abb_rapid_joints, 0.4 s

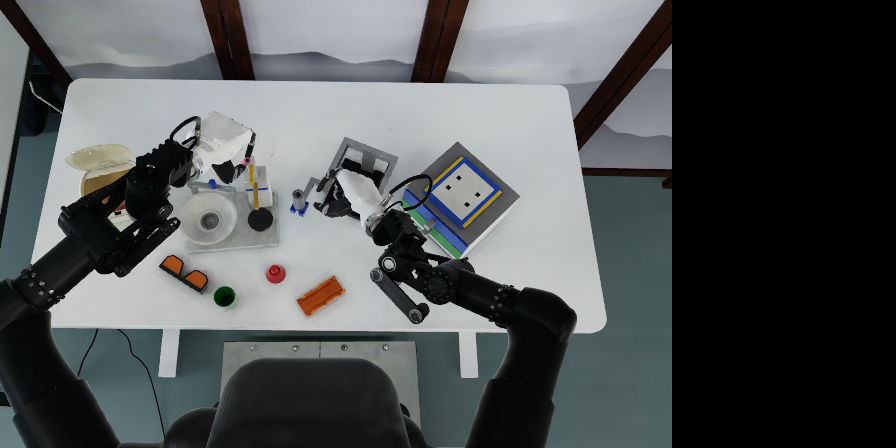R joints 67 -20 4 81 -51 -24 -27, 501 -15 169, 13 93 -34, 99 -13 1, 23, tips -55 125 176, -62 173 194, -61 125 142, -81 131 131, -100 135 121. L joints -85 35 -16 -79 81 -30 17, 521 110 274, -1 -41 -91, 89 -41 18, 12, tips 44 115 193, 51 158 205, 49 121 147, 71 121 140, 92 120 134. Camera 59 -41 1165, 36 -1 -93, 0 -100 1
T_ROB_R: MoveAbsJ [67.3,-19.9,3.9,81.3,-51.0,-24.3,-27.1], vmax, fine, tool0;
T_ROB_R: g_MoveTo 22.5;
T_ROB_R: Set_thumb [-54.6,125.4,176.2];
T_ROB_R: Set_index [-62.5,173.2,193.6];
T_ROB_R: Set_middle [-60.5,125.3,141.7];
T_ROB_R: Set_ring [-80.6,130.7,131.3];
T_ROB_R: Set_little [-100.4,135.3,121.4];
T_ROB_L: MoveAbsJ [-85.3,35.3,-16.2,-79.1,81.5,-30.1,17.2], vmax, fine, tool0;
T_ROB_L: g_MoveTo 11.8;
T_ROB_L: Set_thumb [44.1,115.2,193.4];
T_ROB_L: Set_index [50.8,157.6,204.7];
T_ROB_L: Set_middle [48.6,120.5,146.9];
T_ROB_L: Set_ring [70.6,121.0,139.8];
T_ROB_L: Set_little [92.1,120.3,134.1];

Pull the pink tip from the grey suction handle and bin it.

T_ROB_R: g_MoveTo 20.7;
T_ROB_L: MoveAbsJ [-88.0,41.6,-11.9,-85.8,85.1,-28.3,17.7], vmax, fine, tool0;
T_ROB_L: g_MoveTo 0.0;
T_ROB_L: Set_thumb [44.1,115.3,193.4];
T_ROB_L: Set_index [50.8,157.3,204.7];
